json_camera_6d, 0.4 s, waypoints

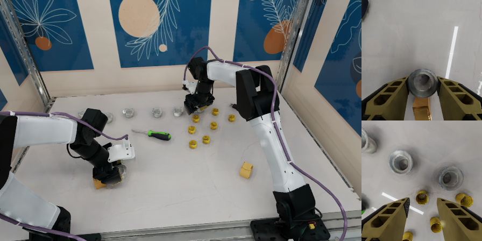R 64 -42 1031, -16 56 81, 84 -36 41, 49. L -202 167 787, 37 59 72, 24 69 -69, 47. Camera 676, 0 -77 -64
{"right": {"position": [0.064, -0.042, 1.031], "rotation": [-0.521, -0.746, 0.415, 0.838, -0.356, 0.413], "gripper": 0.049}, "left": {"position": [-0.202, 0.167, 0.787], "rotation": [0.899, -0.422, -0.113, 0.237, 0.688, -0.686], "gripper": 0.047}}

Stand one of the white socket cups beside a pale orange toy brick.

{"right": {"position": [0.065, -0.025, 1.039], "rotation": [-0.527, -0.722, 0.449, 0.838, -0.352, 0.417], "gripper": 0.048}, "left": {"position": [-0.204, 0.184, 0.793], "rotation": [0.906, -0.416, -0.073, 0.235, 0.640, -0.731], "gripper": 0.043}}
